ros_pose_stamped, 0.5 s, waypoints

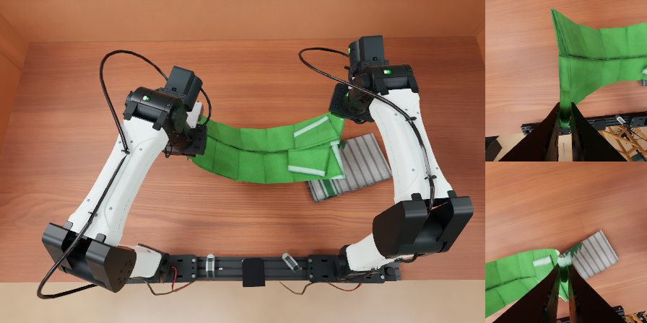R 377 -234 205, 30 -6 -95, -29 -96 -3, 12. L 276 146 211, 11 -5 -99, -13 -99 4, 12. Camera 12 12 890, 32 1 -95, 0 -100 -1
right_pose: {position: {x: 0.3769, y: -0.2343, z: 0.2054}, orientation: {x: 0.977, y: -0.149, z: 0.153, w: 0.010}}
right_gripper: {position: 0.0116}
left_pose: {position: {x: 0.2765, y: 0.1456, z: 0.2113}, orientation: {x: 0.996, y: -0.063, z: 0.055, w: 0.022}}
left_gripper: {position: 0.0117}

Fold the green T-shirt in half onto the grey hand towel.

right_pose: {position: {x: 0.3832, y: -0.3042, z: 0.2220}, orientation: {x: 0.979, y: -0.106, z: 0.176, w: -0.004}}
right_gripper: {position: 0.0000}
left_pose: {position: {x: 0.2657, y: 0.0736, z: 0.2294}, orientation: {x: 0.995, y: -0.009, z: 0.087, w: 0.037}}
left_gripper: {position: 0.0000}
